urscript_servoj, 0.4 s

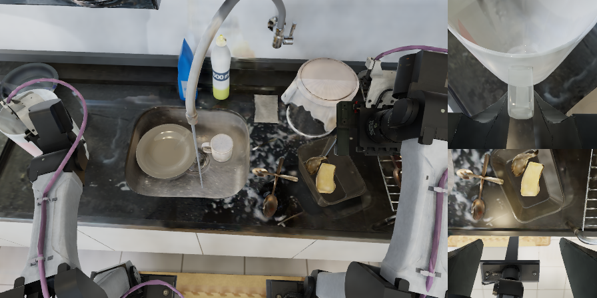R joints -10 86 110 -87 -4 -10, 276 -272 306, 47 0 -88, 2 -100 1, 87. L joints 21 72 58 -21 -25 -16, 314 418 206, 54 66 -52, 77 -64 -1, 22. Camera -32 0 849, 48 1 -88, 4 -100 1
servoj([-0.1747, 1.4952, 1.9257, -1.5224, -0.0783, -0.1778]) # right
rq_move(0) # right
servoj([0.3687, 1.2581, 1.0097, -0.3668, -0.4370, -0.2788]) # left
rq_move(190) # left

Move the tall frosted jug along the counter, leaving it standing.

servoj([0.3682, 1.2598, 1.0106, -0.3652, -0.4364, -0.2819]) # left
rq_move(255) # left
